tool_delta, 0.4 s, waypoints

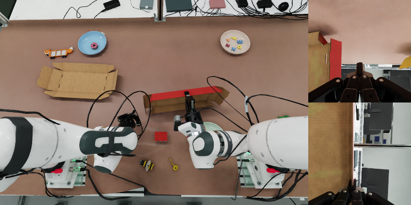R 150 752 306, -12 18 98, -3 -98 18, 4. L -130 844 235, 21 57 79, -97 3 24, 0. Camera 938, -2 94 33, 100 2 0

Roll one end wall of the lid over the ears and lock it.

R500481505500500500496 L499501504499500500500
